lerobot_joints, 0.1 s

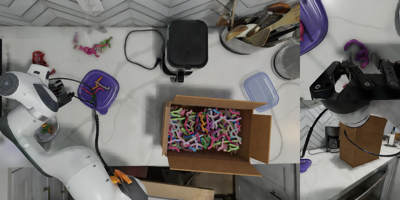R joints 38 51 13 -56 -11 108 10, 545 555 16, 0 0 -100, -64 77 0, 49. Camera 542 154 967, 3 -2 -100, 15 -99 3
{"j1.pos": 37.8, "j2.pos": 50.9, "j3.pos": 13.4, "j4.pos": -56.3, "j5.pos": -10.8, "j6.pos": 107.8, "j7.pos": 9.6, "grip.pos": 57}

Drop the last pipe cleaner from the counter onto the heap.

{"j1.pos": 37.9, "j2.pos": 50.8, "j3.pos": 13.3, "j4.pos": -56.5, "j5.pos": -10.8, "j6.pos": 107.9, "j7.pos": 10.0, "grip.pos": 57}
